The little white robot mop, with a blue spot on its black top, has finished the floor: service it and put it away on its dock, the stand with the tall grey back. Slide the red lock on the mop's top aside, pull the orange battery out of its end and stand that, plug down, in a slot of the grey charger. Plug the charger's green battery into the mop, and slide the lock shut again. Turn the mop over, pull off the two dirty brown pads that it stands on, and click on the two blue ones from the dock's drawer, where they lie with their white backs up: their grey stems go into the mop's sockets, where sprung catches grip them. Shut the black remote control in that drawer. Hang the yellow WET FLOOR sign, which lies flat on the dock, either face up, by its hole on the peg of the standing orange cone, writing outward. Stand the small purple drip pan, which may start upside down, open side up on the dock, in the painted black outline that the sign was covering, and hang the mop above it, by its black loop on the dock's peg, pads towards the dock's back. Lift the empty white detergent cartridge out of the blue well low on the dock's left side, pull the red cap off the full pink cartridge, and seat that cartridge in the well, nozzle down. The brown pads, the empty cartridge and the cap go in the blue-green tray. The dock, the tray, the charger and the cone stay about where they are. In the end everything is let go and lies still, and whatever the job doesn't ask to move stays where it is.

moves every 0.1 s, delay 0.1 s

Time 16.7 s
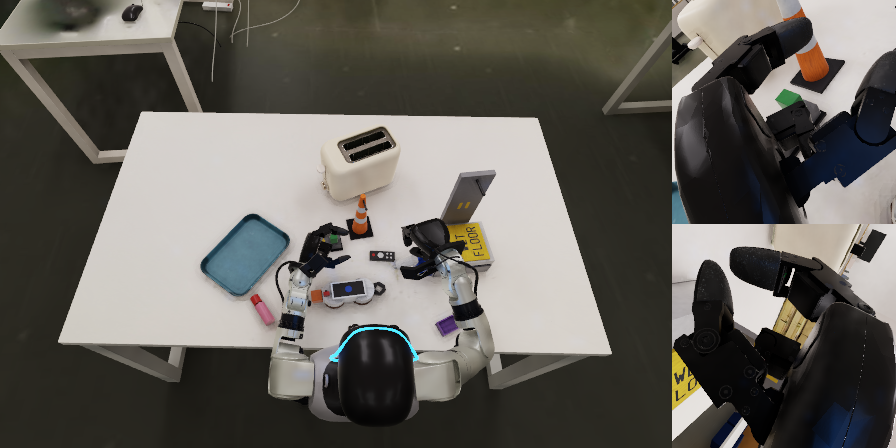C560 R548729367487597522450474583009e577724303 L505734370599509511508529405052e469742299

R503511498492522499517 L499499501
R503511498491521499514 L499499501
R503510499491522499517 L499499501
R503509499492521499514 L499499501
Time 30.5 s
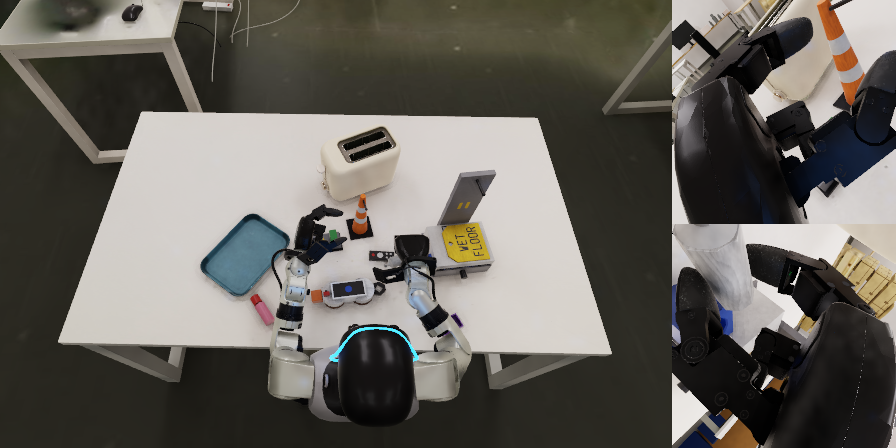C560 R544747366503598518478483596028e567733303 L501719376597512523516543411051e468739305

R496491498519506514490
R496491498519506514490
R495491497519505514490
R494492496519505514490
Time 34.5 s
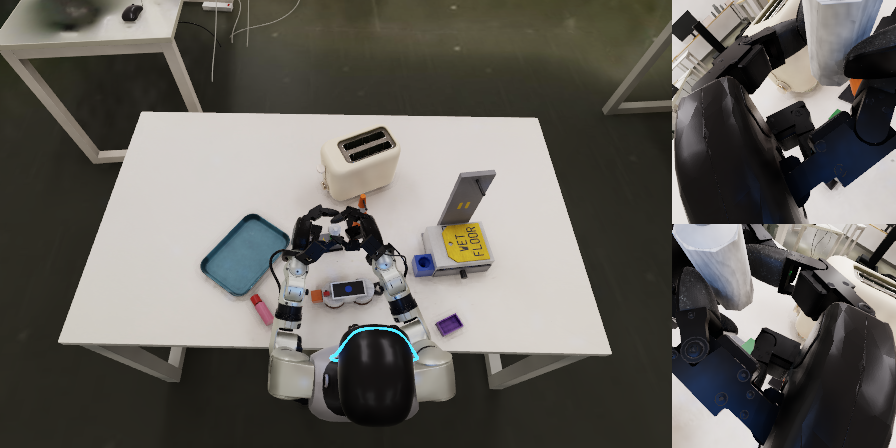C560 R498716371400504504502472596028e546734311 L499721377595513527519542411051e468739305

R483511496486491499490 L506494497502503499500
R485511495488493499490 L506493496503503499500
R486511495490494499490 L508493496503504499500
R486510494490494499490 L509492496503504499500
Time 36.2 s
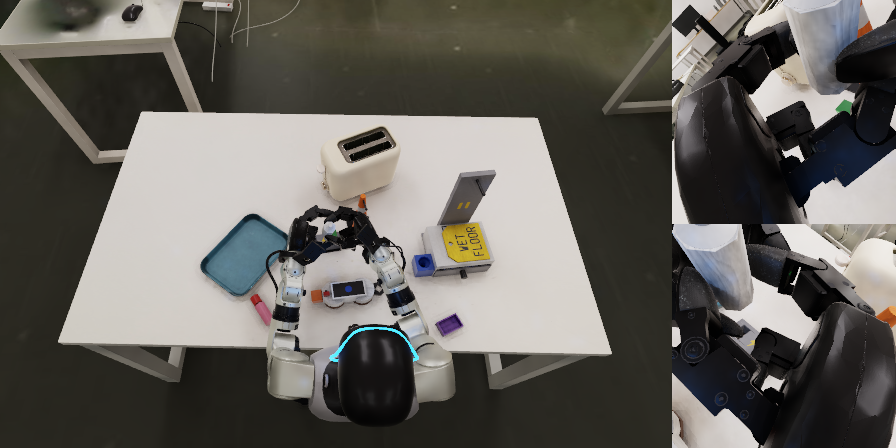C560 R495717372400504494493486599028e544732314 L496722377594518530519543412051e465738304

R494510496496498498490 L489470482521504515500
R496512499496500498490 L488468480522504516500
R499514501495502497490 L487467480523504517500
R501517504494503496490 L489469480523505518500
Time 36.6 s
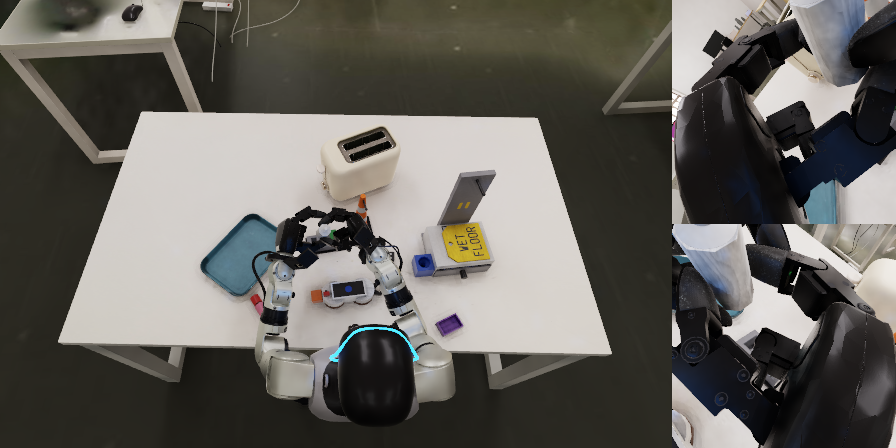C560 R492715369401502488488483598028e544732314 L489717374589532532509558419052e459737303

R501516503494502496490 L492473480520505519500
R502517504494503496490 L494475481519503519500
R497506497 L491487486512500520500
R495500495 L490493488510499520500
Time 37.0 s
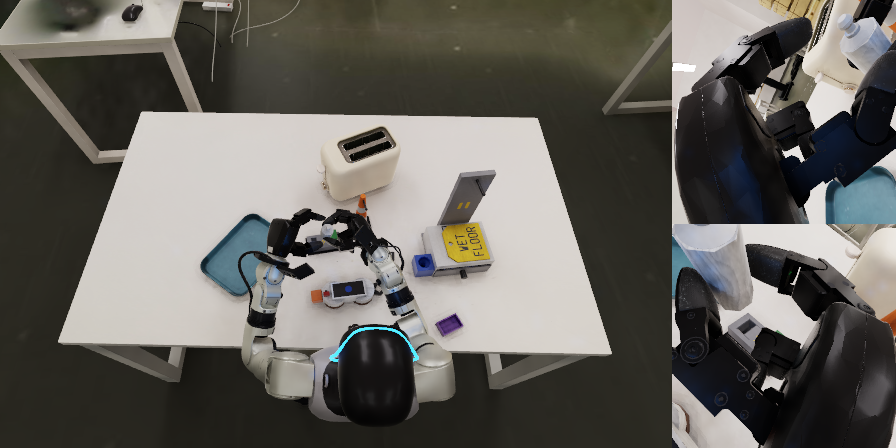C560 R494719371400507493492490599028e544732314 L488708367583544534488575434052e452734301

R494500495 L490494488510499521500
R494500495 L491494488510499520500
R494500495 L491494489511499521500
R494500495 L492495490511499520500
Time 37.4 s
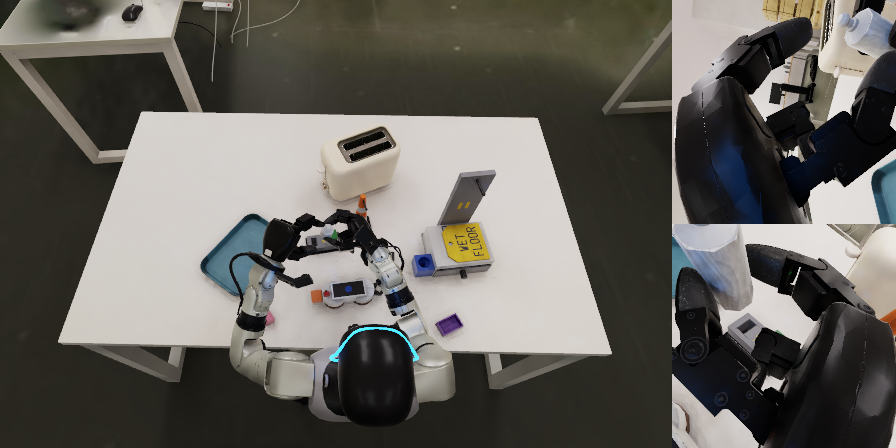C560 R494719371400507493492490599028e544732314 L486705362571559539468576444052e447730300

R494500495 L492496490511499521500
R494500495 L492498491510499520500
R494500495 L492499492510498521500
R494500495 L493499494511499520500
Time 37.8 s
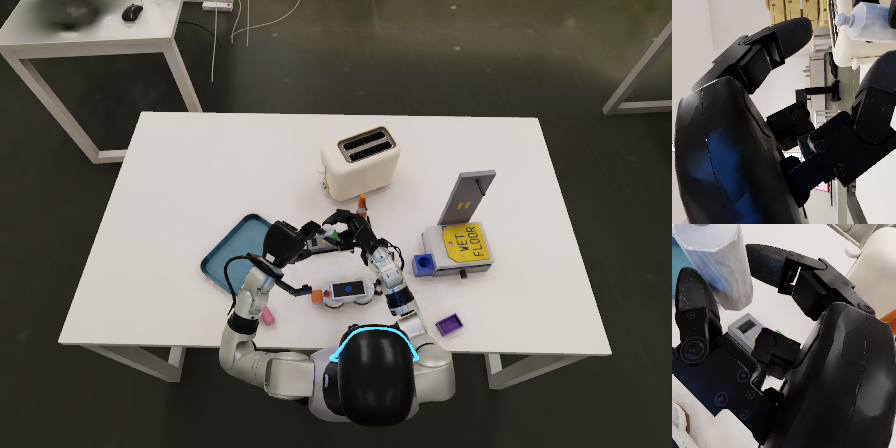C560 R494719371400507493492490599028e544732314 L485704358555569546447572455052e443726298

R495500496 L493500495511499520500
R496500497 L494501498511499520500
R498500498 L495502500512499519500
R498499499 L497503503513500519500
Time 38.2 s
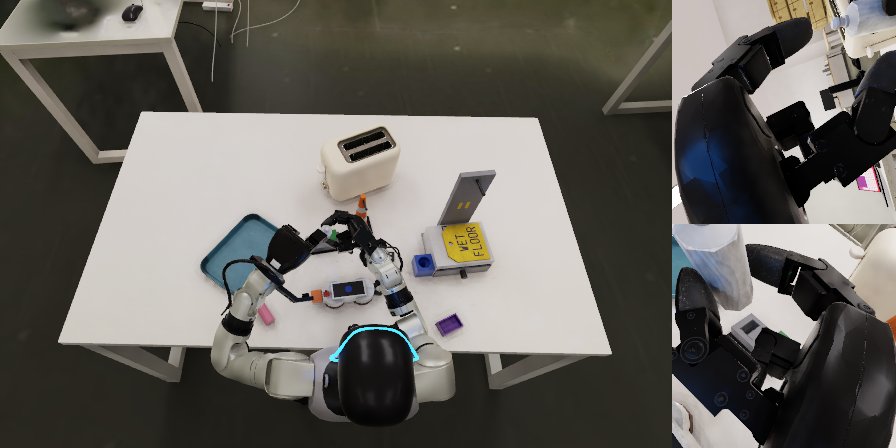C560 R493720371401507492491490599028e544732314 L485704356538575555430562465052e440723297

R499499499 L499505505514500518500
R498499499 L500505508514500518500
R498499499 L501507509514500519500
R499499499 L503508510514499519500
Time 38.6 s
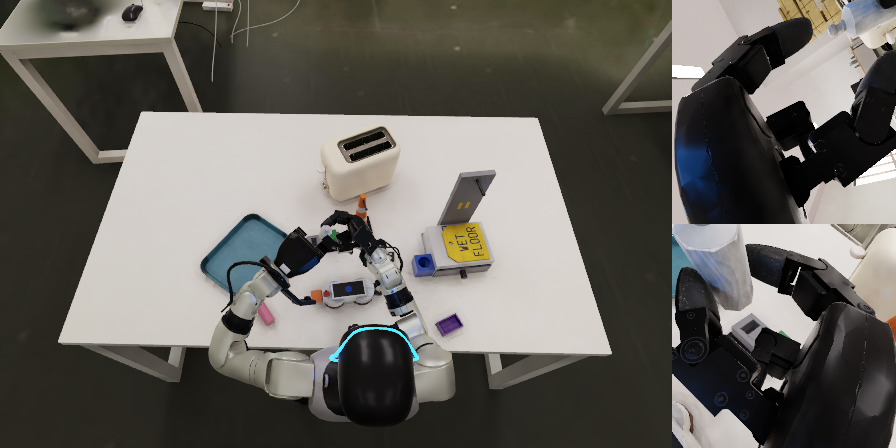C560 R493720371401506492491490599028e544732314 L487706356524572566416549477052e439721299

R499499499 L503508511513499519500
R499499499 L504506511513499519500
R498499499 L504505511512499519500
L503504510511497519500
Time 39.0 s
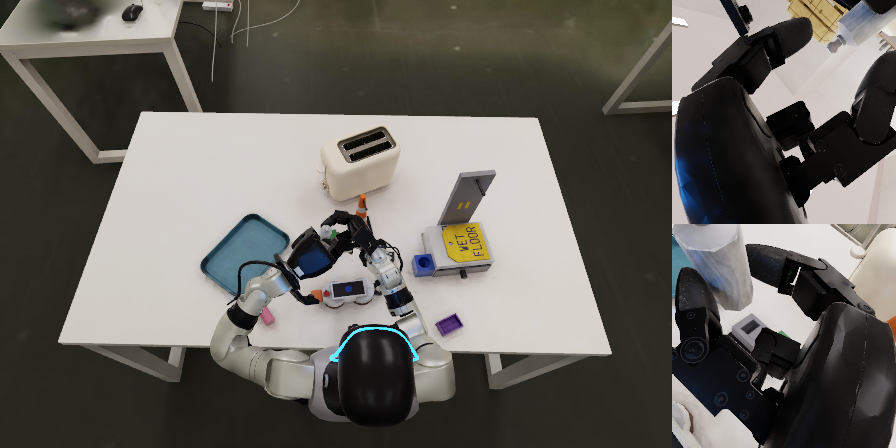C560 R493720371401506492491490599028e544732314 L491708359509564576406530485052e440720302

L503503509510497519500
L500502507507497513500
L499501507506497512500
L500500507507497514500
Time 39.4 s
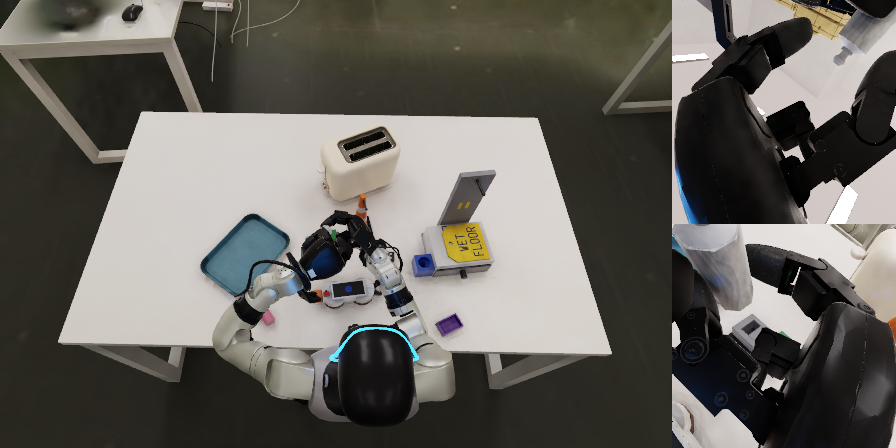C560 R493720371401506492491490599028e544732314 L493709360496556583401511488052e441718306

L500498507507497511500
L499500507506497511500
L499500507506497511500
L499498506506498510500
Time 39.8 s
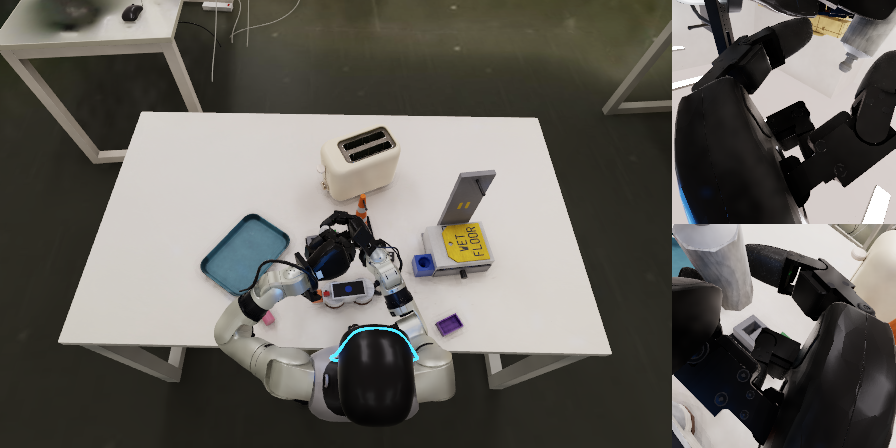C560 R493720370401506491491490599028e544732314 L495710362487548587401496488052e442716309

L498499506504498507500
L496498505503497503500
L496497505502497500500
L495496504501497498500
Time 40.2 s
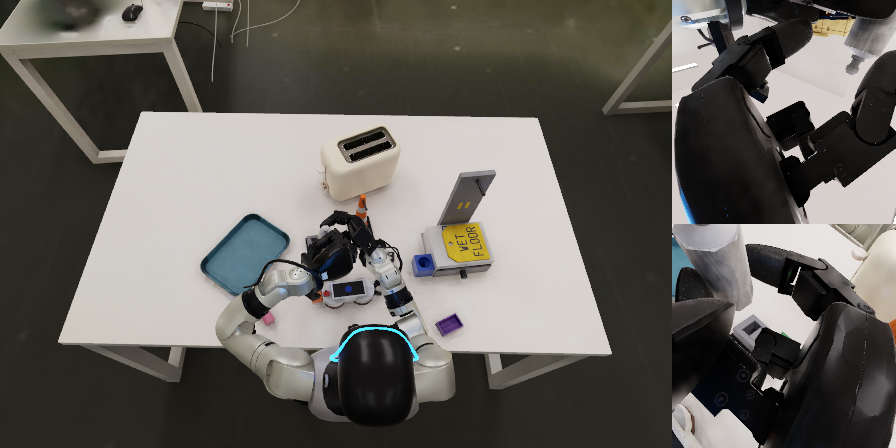C560 R493720370401506491491490599028e544732314 L496711362483543589402487488052e443715311

L496496504501498498500
L496496504501498498500
L496496504501498498500
L495496504501498498500
L495496504501497498500
L495497504500497498500
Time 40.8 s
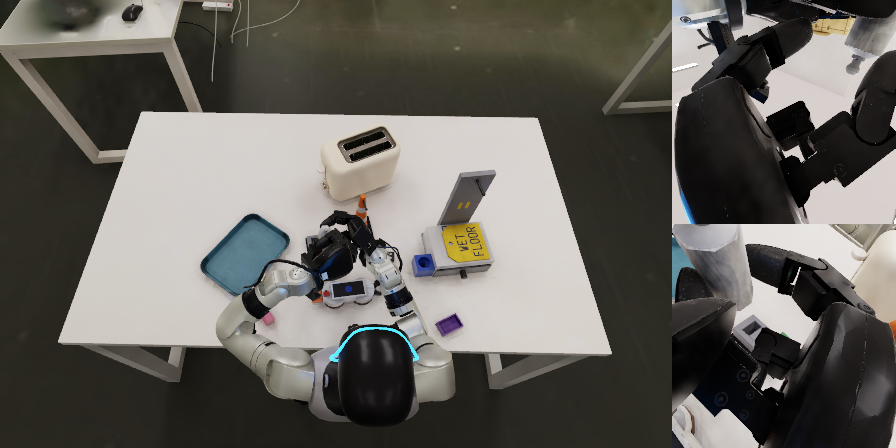C560 R493720370401506491491490599028e544732314 L496710362483542589402487488052e443715311

L495498503500497499500
L496497503
L497497503
L497497503
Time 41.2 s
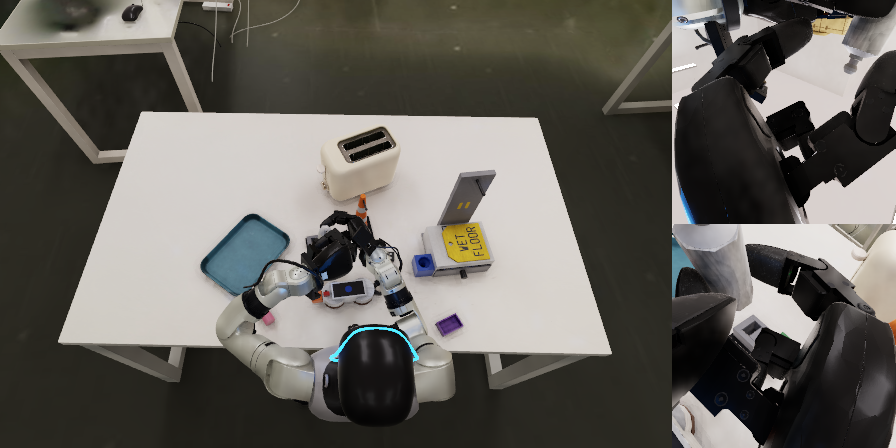C560 R493720370401506491491490599028e544732314 L496710362482542589402487487052e443715311

L497498503
L497498503
L497498503
L497498503
L497498503
L497498503
L498498502
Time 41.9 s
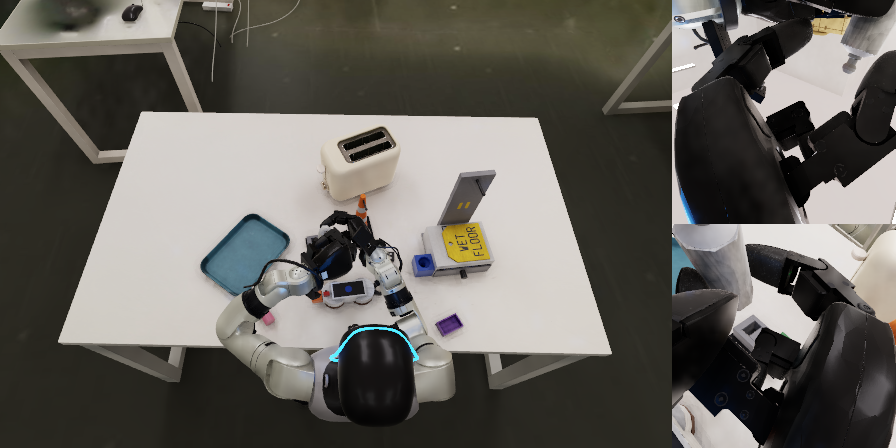C560 R493720370401506491491490599028e544732314 L496710363482542589402487486052e443715311

L499498501
hold
hold
L498500503500501499500
L497502507499501498500
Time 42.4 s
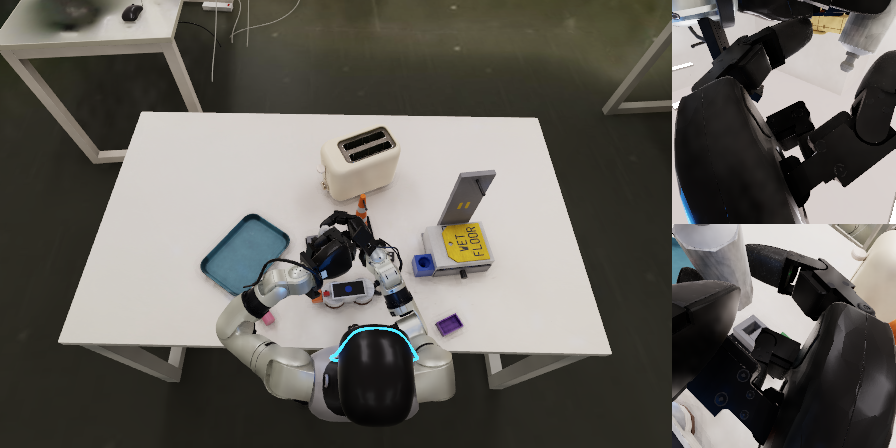C560 R493720370401506491491490599028e544732314 L495710363482542589402488486051e443715311

L496504510498502498500
L495505512498502500500
L496505511498502500500
L497504508
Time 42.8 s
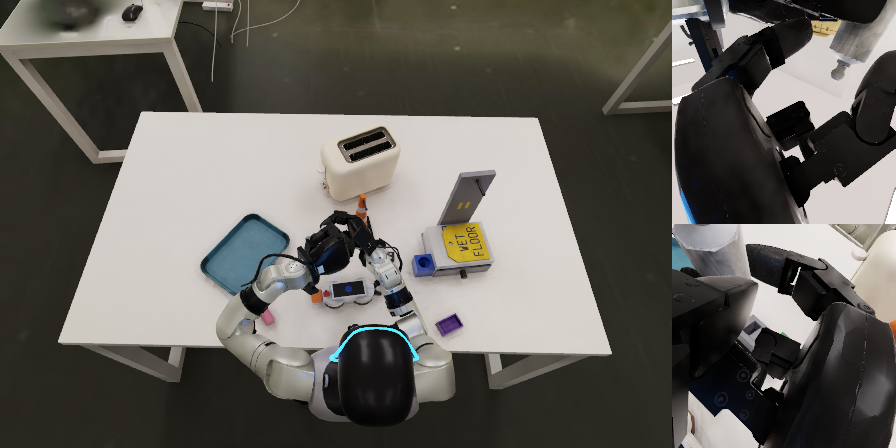C560 R493720370401506491491490599028e544732314 L495711366485545588401490489051e443715311

L498504507
L499503507499501500500
L498503507
L498503506
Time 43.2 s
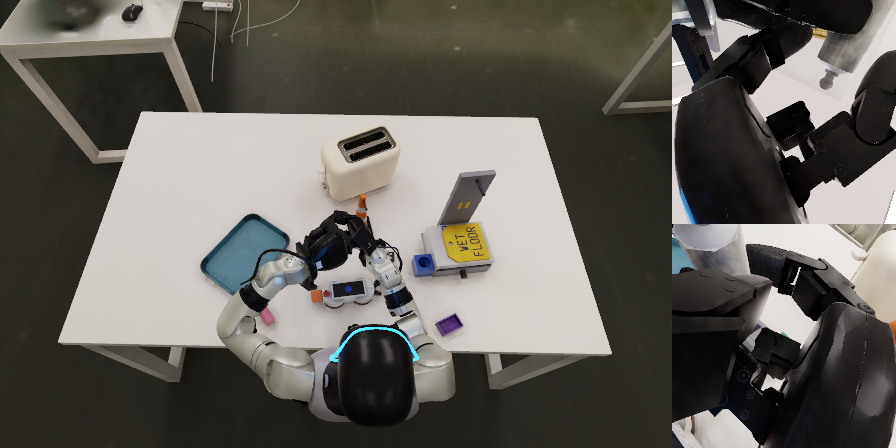C560 R493720370401506491491490599028e544732314 L494712369486546588401490490051e443715311

L499502505
L499501503501501501460
L500500502501500501460
L500500501501500501462
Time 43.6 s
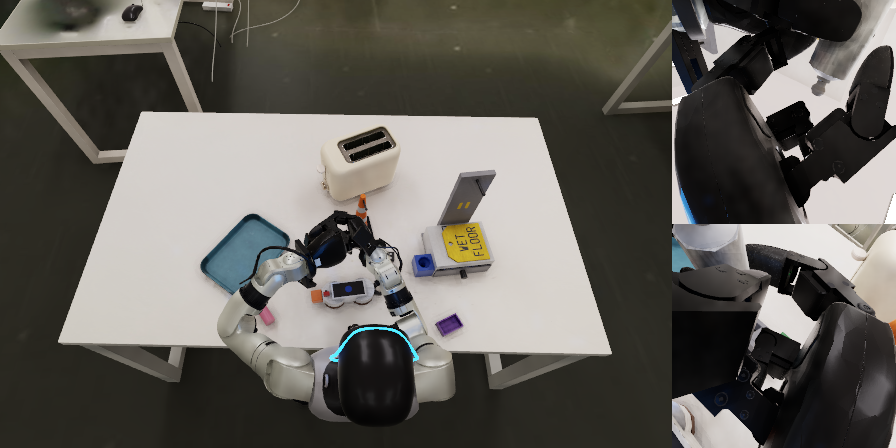C560 R493720371401506492491490599028e544732314 L493713370486546588401490490034e444715312

L501500500500501500477
L501500499500501500477
L501500499500501500477
hold
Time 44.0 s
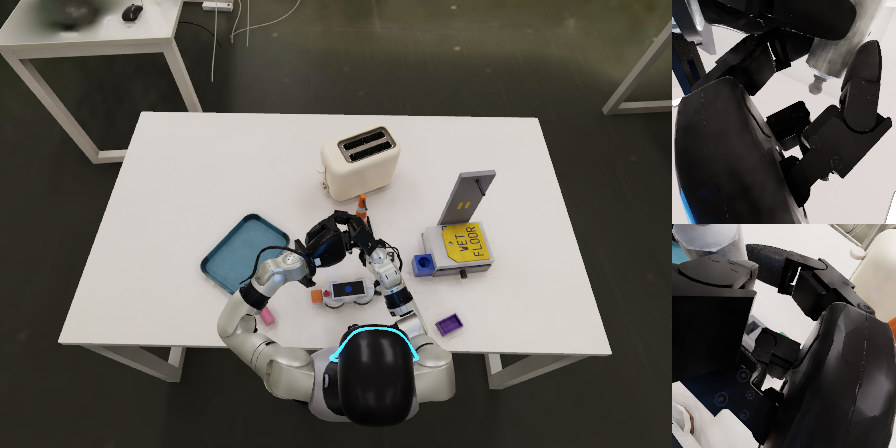C560 R493720371401506492492490599028e544732314 L493713371486546588401490489028e444715312

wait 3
R500500500500500500520
R500500500500500500520
R504500500500500500516 L499500498499499498490
R508500501500500500511 L497500498498497497490
R518499499501501499508 L493500495497494493490
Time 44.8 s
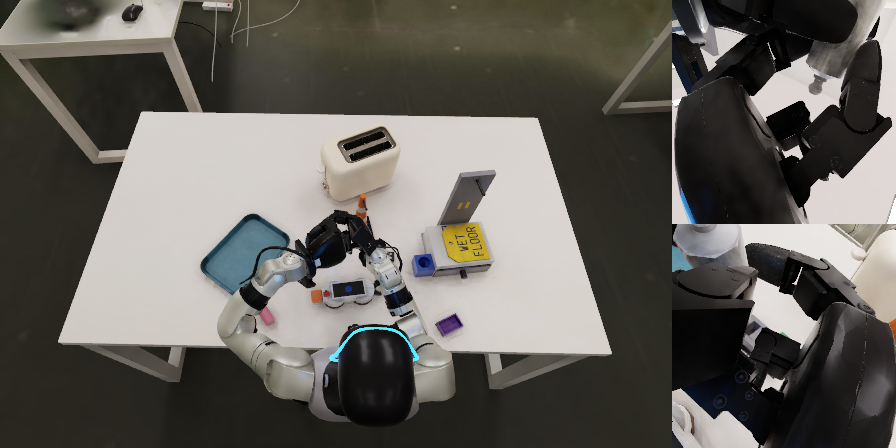C560 R493719370401506491491490599035e544732314 L493714370486546587401489490027e443715311

R527500498501502497507 L491500493496493489490
R535500493502503493507 L487500490495490486490
R540500490503504490506 L485501489493489485490
R530499490503503493506 L489500492495492488490
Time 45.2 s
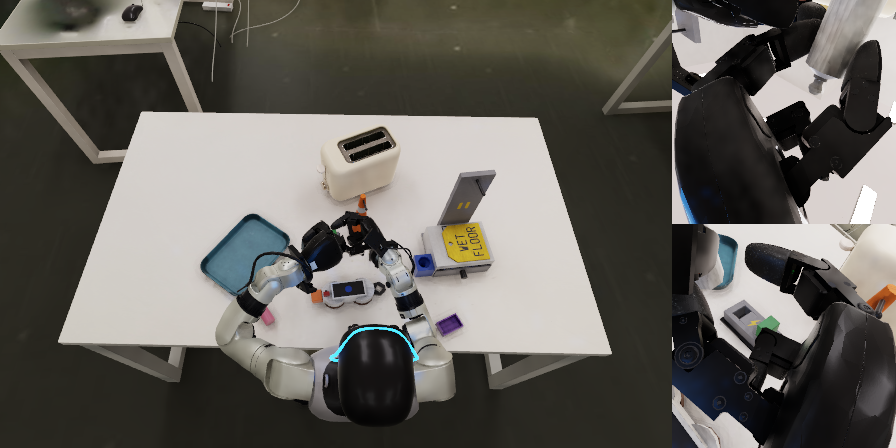C560 R502719369401512492491488599038e550733312 L489715368484553583402501481027e442718307

R528500486503503491507 L491497493496492488490
R531502483504504488506 L490498492496492488490
R534502483504505487506 L490499491495492488490
R534502484504505486507 L490500491495492487490
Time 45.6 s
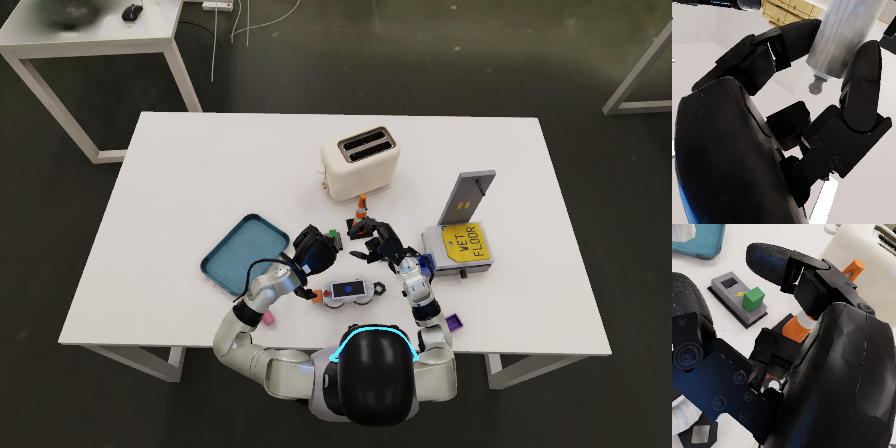C560 R511719363403524495491484598039e559734308 L485716365484561578405512471027e441721303

R537502485505506485506 L489501492495491486490
R535503488505506486506 L491501493495492487490
R537504491506506486506 L490501496495491487490
R540506494506507485506 L489503497494491486490
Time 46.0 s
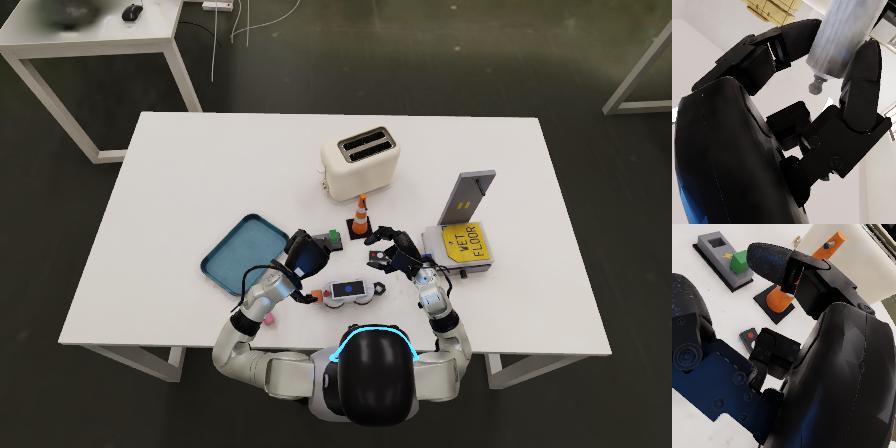C560 R522720357409540500491480598041e569732303 L481717362486567572411523461027e441724298

R535505496506506487506 L490504498495492488490
R536505498507506486506 L490505500495492487490
R541506499507506484506 L490507501494491486490
R537506500506506486505 L491507501494492488490
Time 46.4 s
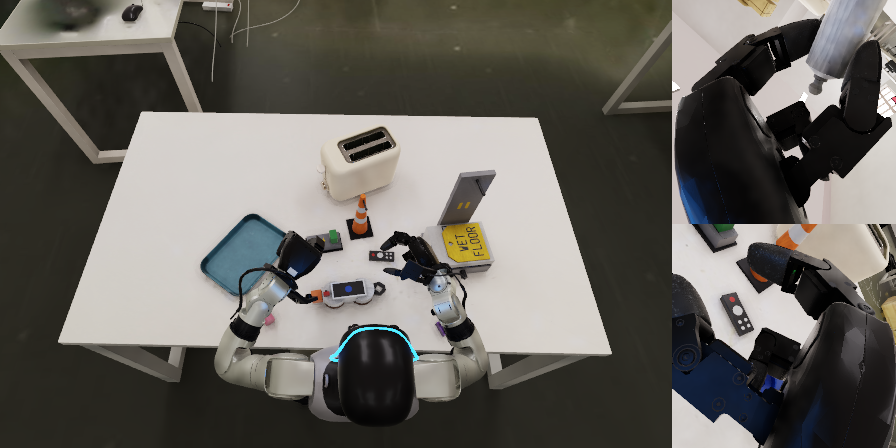C560 R533722354417555506491476597042e576730296 L477718362489573567420533451027e442727295

R537504501507506486506 L489508502494491488490
R542507501507507484506 L488509503493491486490
R539507501506507485505 L490509502493492488490
R540505501507507485506 L489509502493491488490
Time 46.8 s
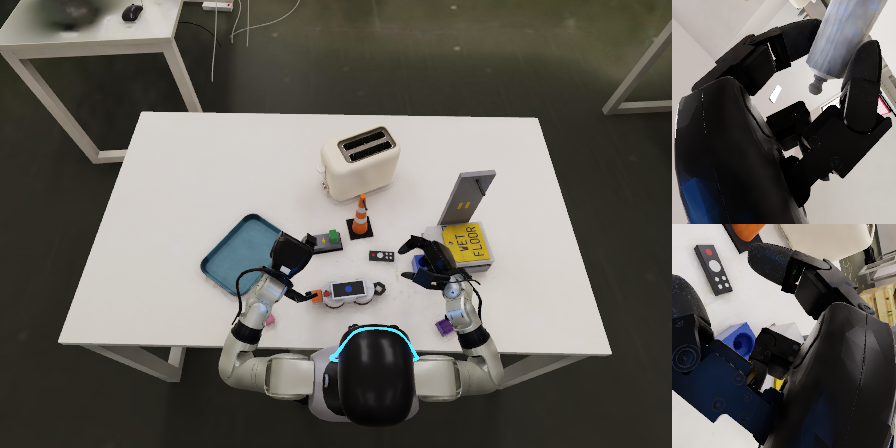C560 R544725353427567513490471595043e581726289 L473721363494579561431541441027e443729293

R544505500508507483506 L488510502493491487490
R540505500507507485505 L490509502494492488490
R540504502508507484506 L490509502493492488490
R544505503508507483506 L489510502493491486490
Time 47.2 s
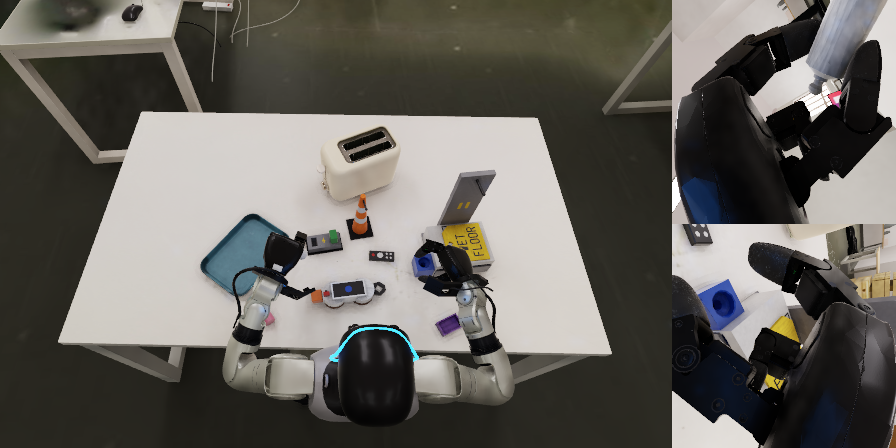C560 R554728352439577520488466593044e584724283 L469724364499583556443545432027e445731292

R541505503506507484506 L490510501493492488490
R541506506507506484506 L490510501494492488490
R544508508508507483506 L490510501493492487490
R542509508506507484506 L491509501493492488490
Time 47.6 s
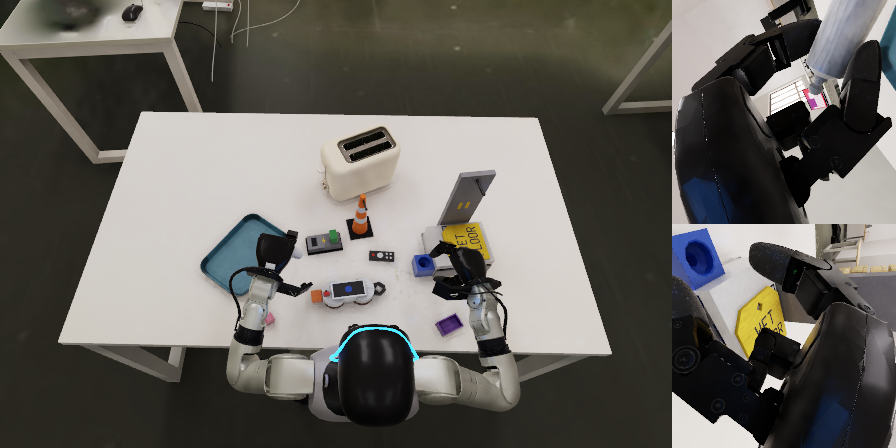C560 R564730353453584529486461591046e585722281 L466727365506586550457548423027e447733291

R542510510506507484507 L491509501493492488490
R543511513506507484506 L491510501493492488490
R542512513505506484506 L491509501494493488490
R542513512505506484506 L489511502493492486490
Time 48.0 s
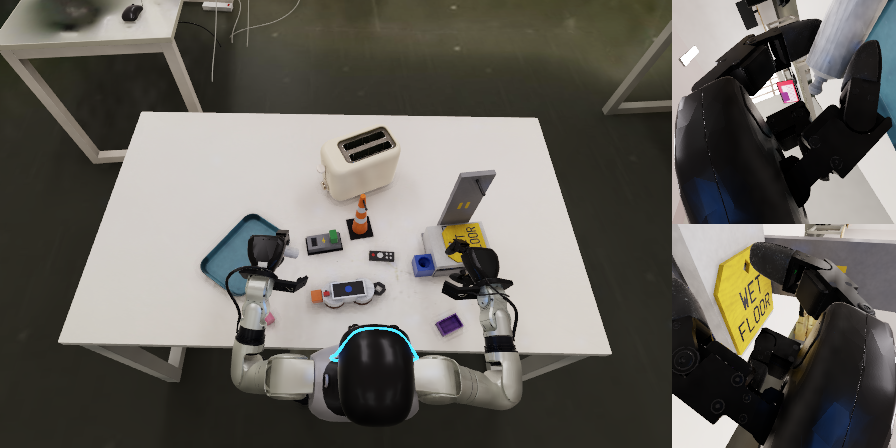C560 R576734357469588537483457589047e586721282 L462729365514588545472547416027e449735291

R543514512505506484506 L488512503492490484490
R537511510505506486506 L487515506491489482490
R531509506502505489506 L487515509491488482490
R521504501501504493506 L487517513491488482490
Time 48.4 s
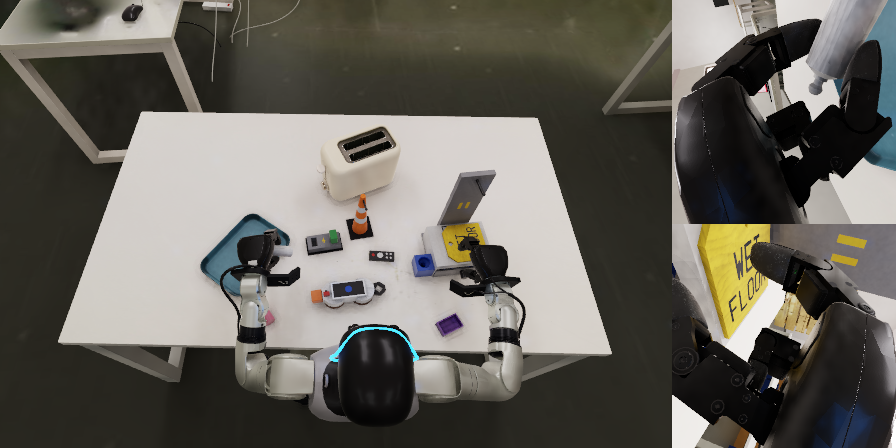C560 R585739362485589543479454587048e586720286 L457734367525588541492544410027e451736293

R516500499501503496505 L487518516491489482490
R513497498501503498505 L486520518490489482490
R512497498501504498505 L486521519491489482490
R511496499501504498505 L487522519491489482490
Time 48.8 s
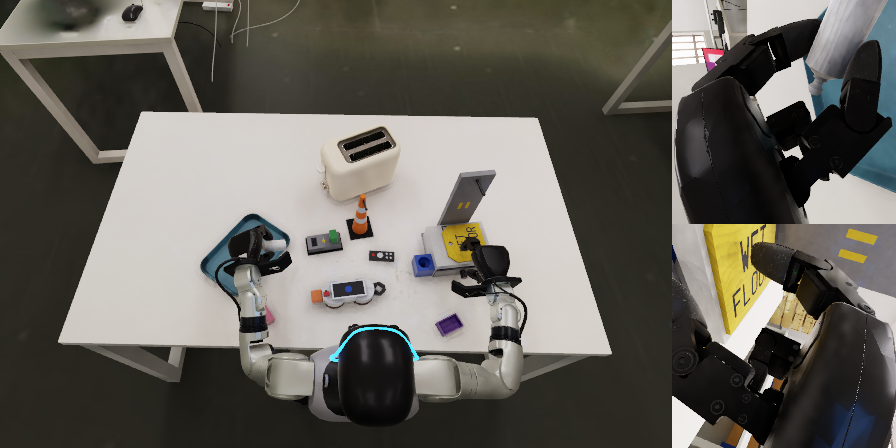C560 R587741362487589543478455586049e586720287 L451740373538585537514534407027e453736298

R511496499501504498505 L488522518491489482490
R511496499501503498505 L494514512494493489490
R511496499501503499505 L496515509495495491490
R511496498501503499505 L498514508496497493490
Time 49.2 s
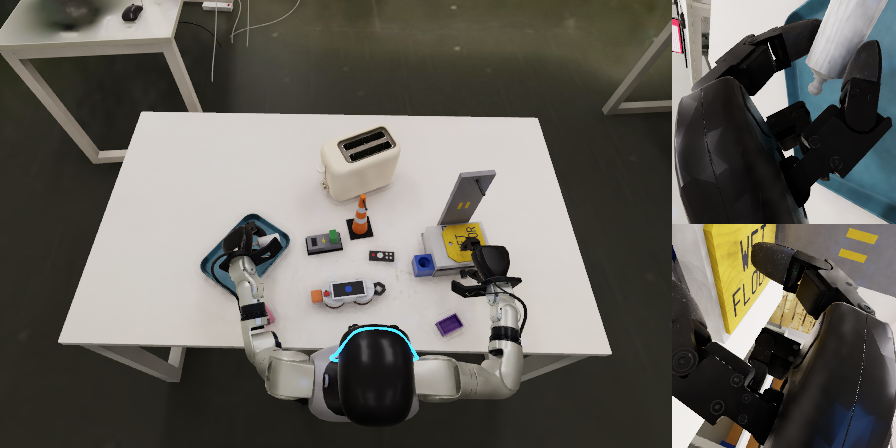C560 R587741362488589543478455586049e586720287 L447746378548580535531522408027e455734304

R511496498501503499500 L499513508497498494490
R511495499501503499500 L502512505498499496490
R511495499501504499500 L504510504
R511495499501504499500 L505508503
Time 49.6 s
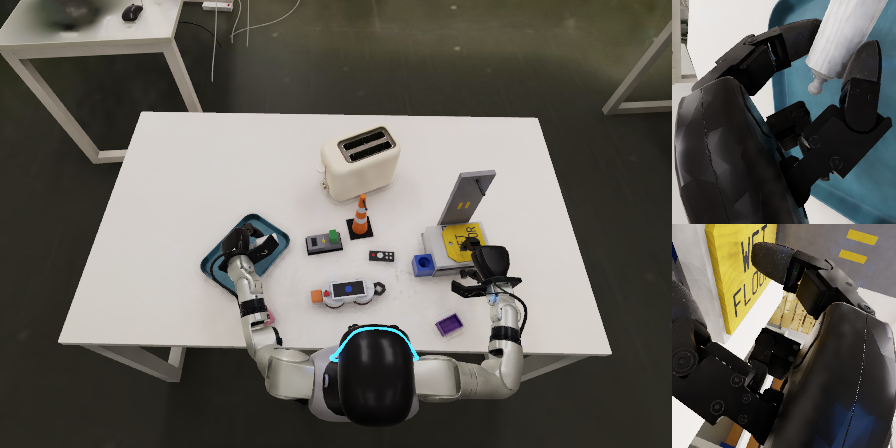C560 R587741362487589543478455586050e586720287 L445751380552578535537516409027e455733306

R511495499501504498500 L505505503
R511496498501503499500 L505505503
R511496498501503499500 L505506503
R512496498500504499500 L506505502
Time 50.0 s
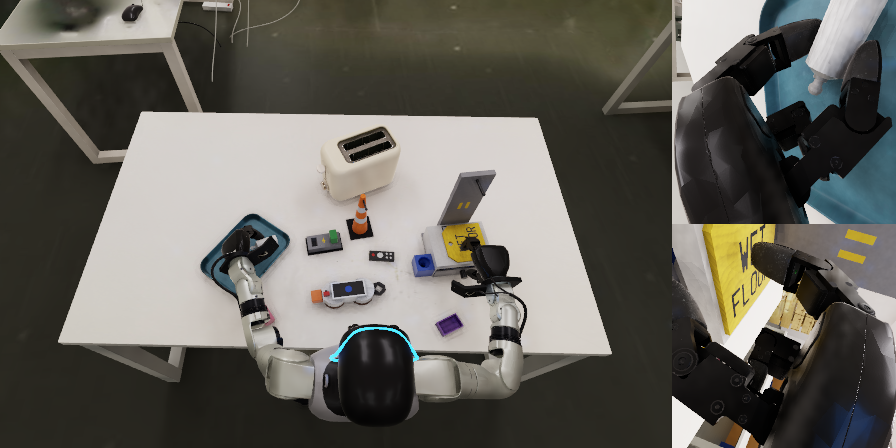C560 R587741362487589544478455586050e586720287 L444755380552578535538515409027e456733306

R512496499501504499500 L506503502
R511496499501504499500 L507501502
R511496499501504499500 L506501502
R512496499501504499500 L506499502
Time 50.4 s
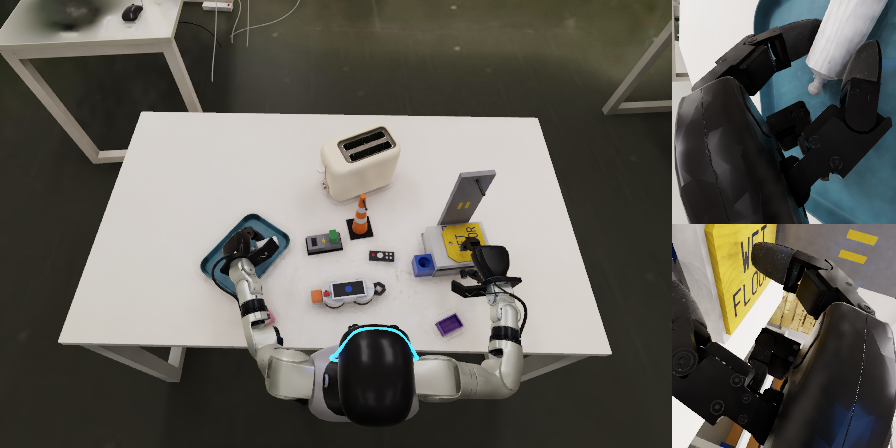C560 R587741362487589543478455586050e586720287 L444756380552578535538515409027e456733306

R511496498501503499500 L506498502
R511495498501503499500 L506497502
R511495499501503499500 L506497502
R511495499501504499500 L506497502
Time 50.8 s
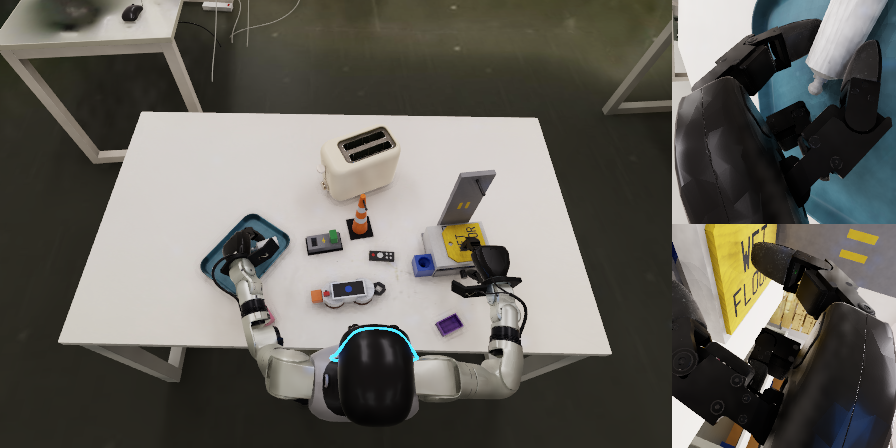C560 R587741362487589543478455586050e586720287 L444757380552578535538515409027e456733306

R511495499501504498500 L506497502
R511495499501504498500 L506497502
R511496498501504499500 L505497502
R511496498501503499500 L504497501
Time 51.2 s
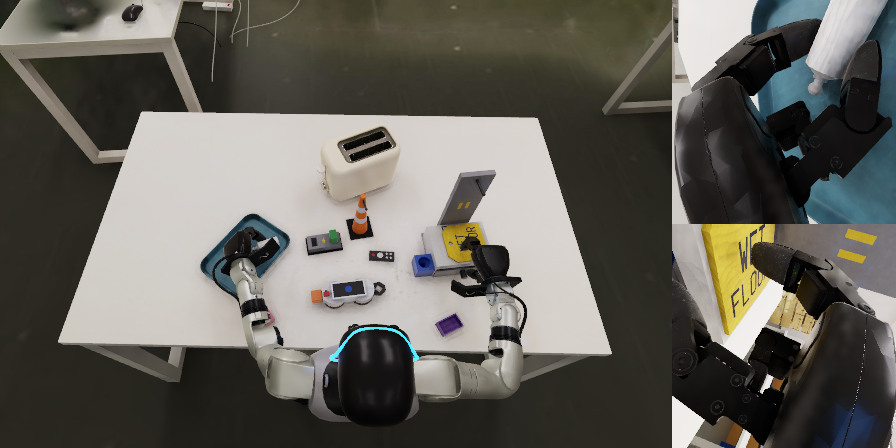C560 R587740362488589544478455586050e586720287 L445757380552578534537515408027e456733306

R511496498501503499500 L502498501
R512496498501504499500 L501499501
R512496499501504498500
R512495499501504498500
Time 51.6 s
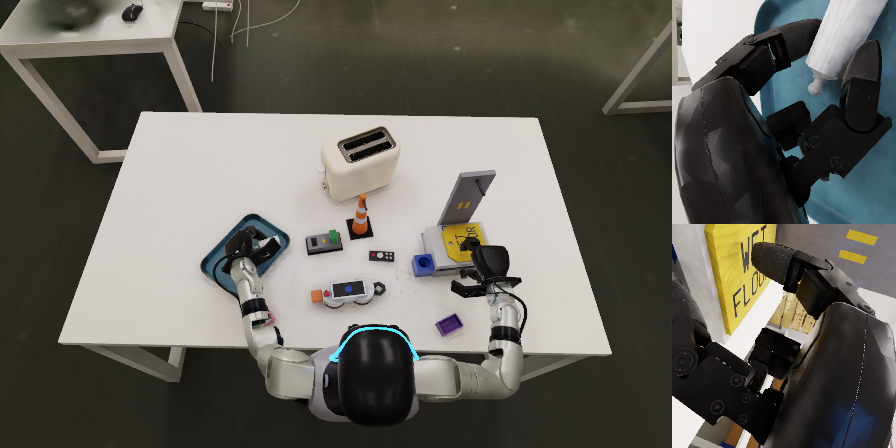C560 R587741362487589543478455586050e586720287 L446756380552578534536516408027e456733306

R511495499501504499500
R511495499501503499500
R511495499501503499500
R511496499501504499500
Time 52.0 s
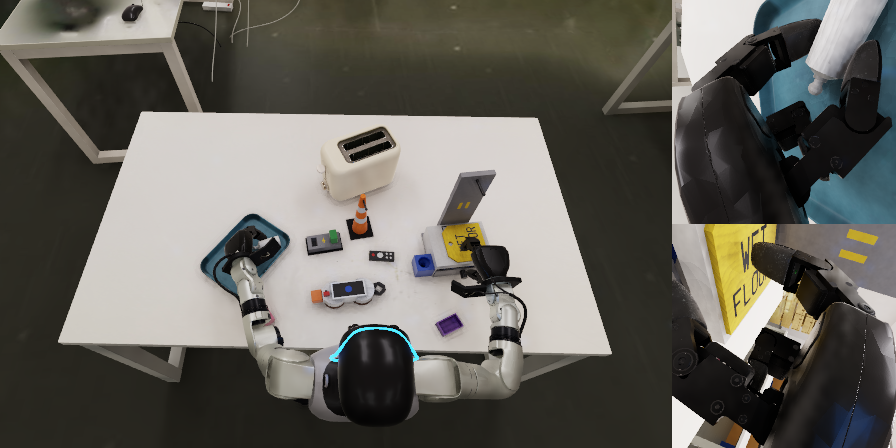C560 R587741362488589543478455586050e586720287 L446756380552578534536516408027e456733307

R511496499501504499500
R511495499501504499500
R511496498501503499500
R511495498501503499500
R511495499501503499500
R511496499501504499500
R512496499501504499500
